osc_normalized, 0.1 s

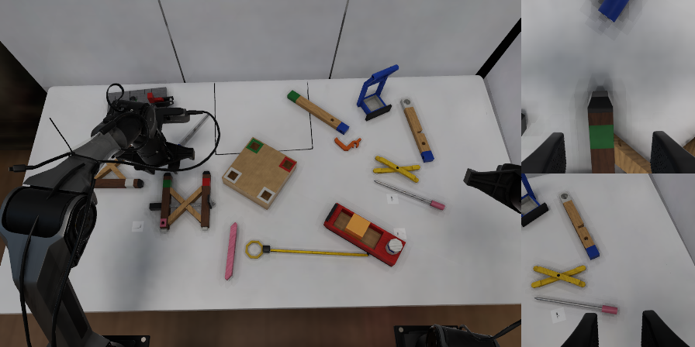R 241 -375 318, 65 -23 -73, -30 -95 3, 24. L 398 231 65, 3 -1 -100, -2 -100 1, 47. Camera 1 4 861, 43 1 -90, -3 -100 -2

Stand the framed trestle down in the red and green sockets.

[-0.001, 0.002, 0.000, 0.003, 0.003, 0.002, 0.54, -0.003, 0.004, -0.041, 0.008, 0.002, 0.008, 0.04]
